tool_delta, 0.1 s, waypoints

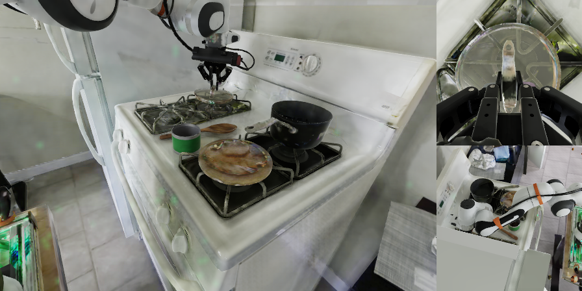R -4 265 866, 1 97 24, 98 4 -19, 20. Camera 354, 2 53 84, 100 -4 0

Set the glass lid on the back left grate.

R512514509496503499481
